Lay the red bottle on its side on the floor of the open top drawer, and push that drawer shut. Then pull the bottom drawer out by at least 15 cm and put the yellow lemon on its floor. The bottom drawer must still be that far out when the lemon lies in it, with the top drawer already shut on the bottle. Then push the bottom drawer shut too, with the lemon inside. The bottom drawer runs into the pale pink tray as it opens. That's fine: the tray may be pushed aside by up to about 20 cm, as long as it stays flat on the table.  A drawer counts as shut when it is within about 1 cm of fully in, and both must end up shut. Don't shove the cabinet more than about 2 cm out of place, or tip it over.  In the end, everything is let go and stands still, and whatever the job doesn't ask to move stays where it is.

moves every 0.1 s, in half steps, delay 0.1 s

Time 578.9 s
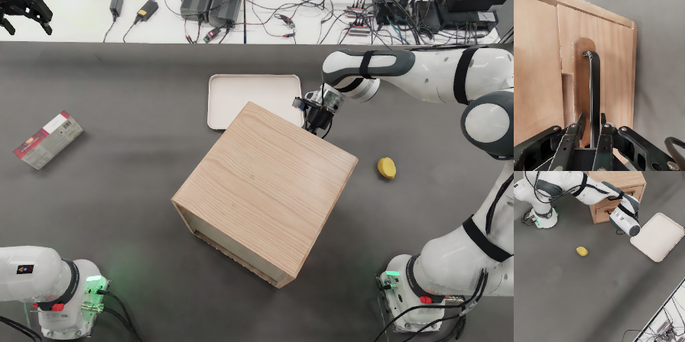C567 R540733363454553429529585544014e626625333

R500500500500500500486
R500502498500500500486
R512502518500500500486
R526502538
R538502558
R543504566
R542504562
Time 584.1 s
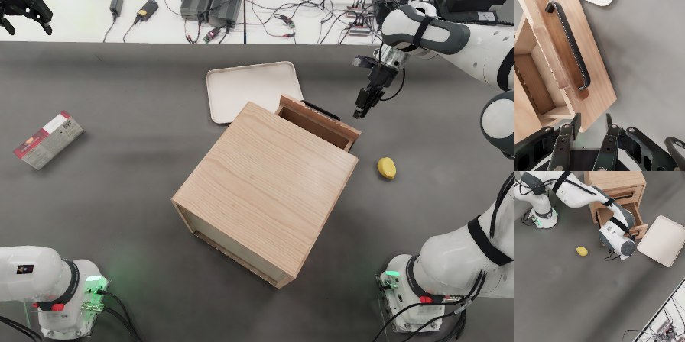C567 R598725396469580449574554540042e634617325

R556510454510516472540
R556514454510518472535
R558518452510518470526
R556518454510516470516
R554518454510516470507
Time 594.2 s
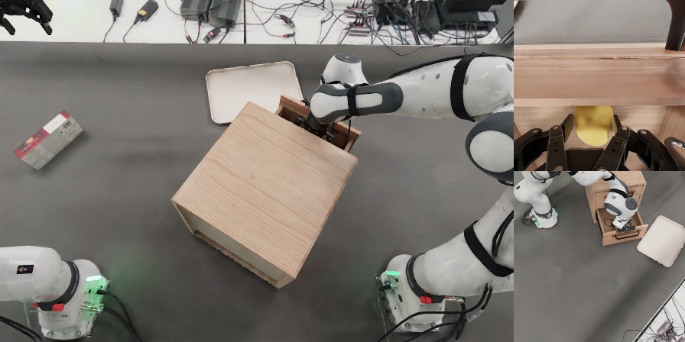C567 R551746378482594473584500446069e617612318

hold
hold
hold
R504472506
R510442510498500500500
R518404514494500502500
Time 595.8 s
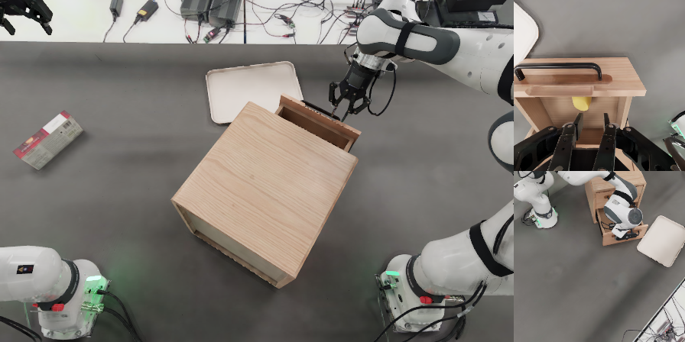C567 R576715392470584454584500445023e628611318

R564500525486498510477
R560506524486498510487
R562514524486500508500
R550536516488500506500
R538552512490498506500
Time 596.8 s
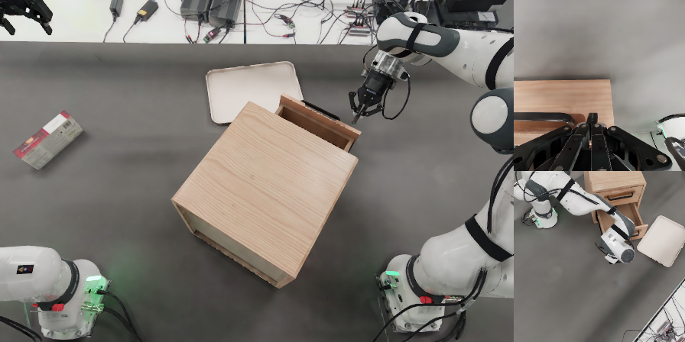C567 R591735394463573442584499446000e635624332

R466504444
R462490438
R461492436
R459498432
R461498436
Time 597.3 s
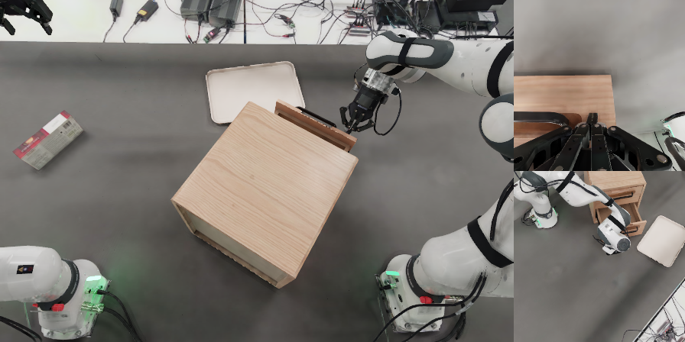C567 R582735380463573442584500446000e632616325

R461496436
R461496436
R461496436
R461496436
R459496436
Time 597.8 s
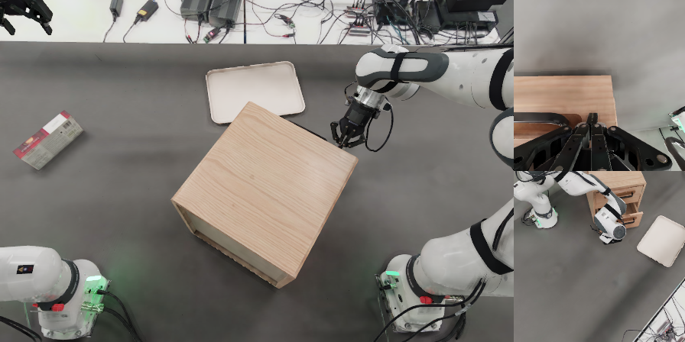C567 R572734365463573442584500446000e628609316

R460496438
R474498462
R480498468
R482498470
R478498462
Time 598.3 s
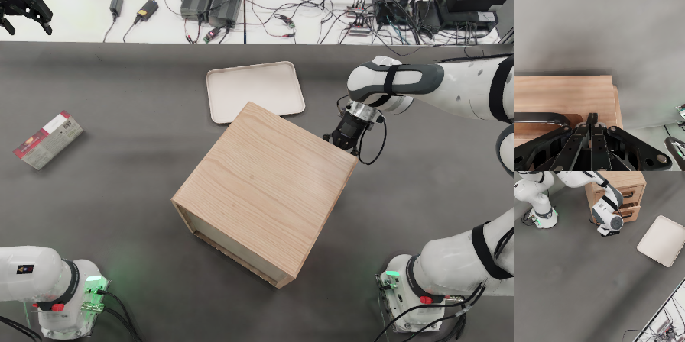C567 R565734355463573442584500446000e626606310

R480498468
R486498476
R490498482
R490498482
R490498482
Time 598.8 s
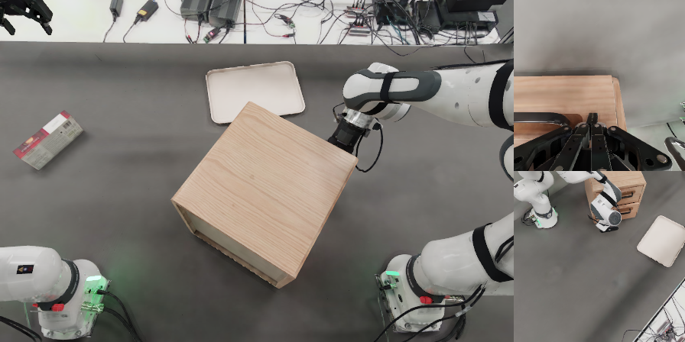C567 R562733349463573443584500446000e624604307

R490498482
R490498482
R490498484
R494498490
R498500494
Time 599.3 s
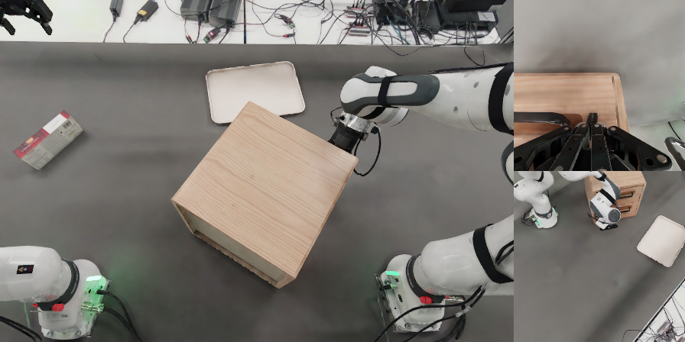C567 R560733346463573443584500446000e624603305

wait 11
R510488514
R520476530
R532462548500500500540
R538458556502500500540
R538444556500500500540
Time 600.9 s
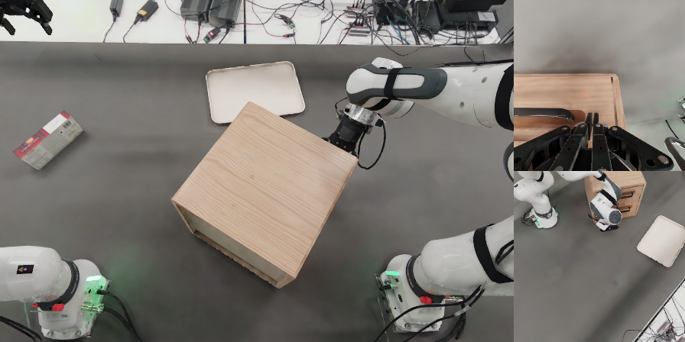C567 R565727353462573443584500446012e625603305

R538428558500500498540
R538416558500500498540
R534416552500498498540
R526436538500500498540
R522452532500500498537
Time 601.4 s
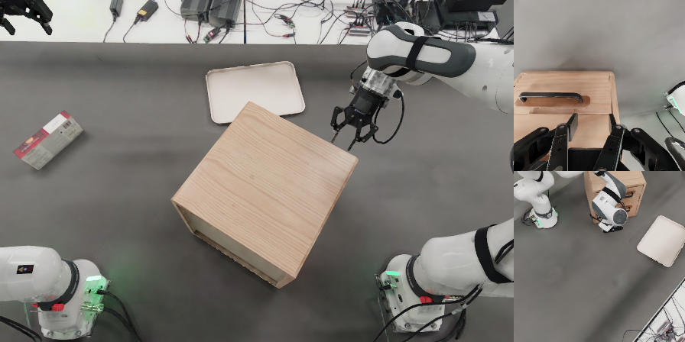C567 R572708365463573442584500446058e627602304

R516480516500500498528
R508494510500500498519
R506504506502500498510
R506502508
R506502508
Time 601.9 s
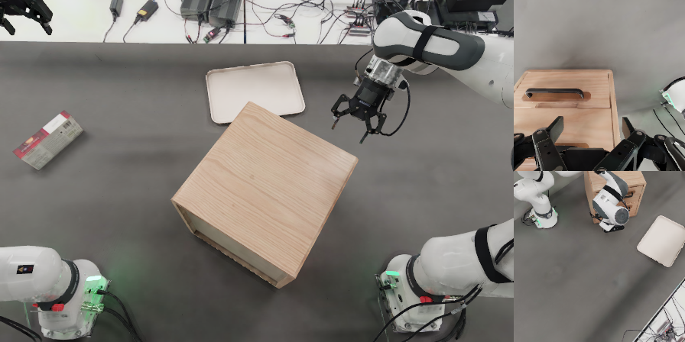C567 R573705366463573442584500446086e627602304

R506500508
R504500506
R502500504
hold
hold
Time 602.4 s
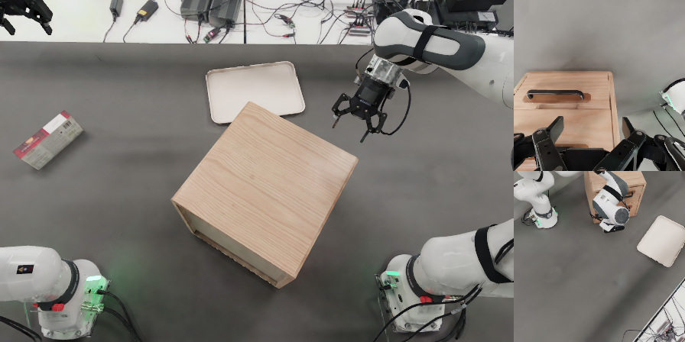C567 R573705367463573443584500446086e627602304

hold
hold
hold
hold
hold
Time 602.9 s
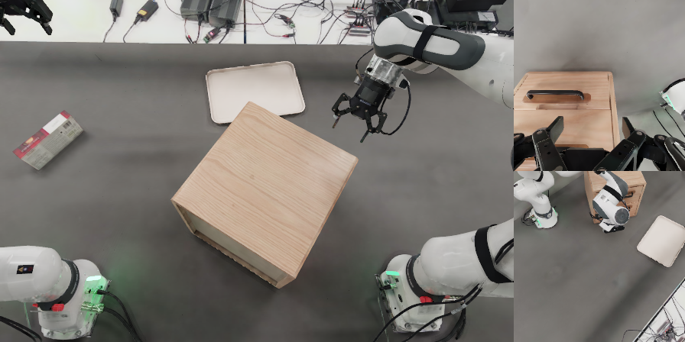C567 R573706367464573443584500446086e627602304

hold
hold
hold
hold
hold
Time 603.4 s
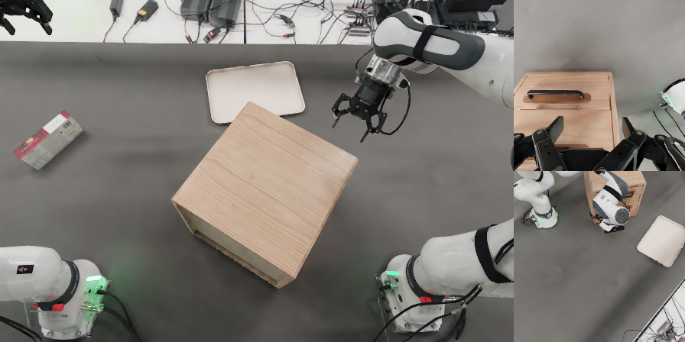C567 R573706367464573443584500446086e627602304

done
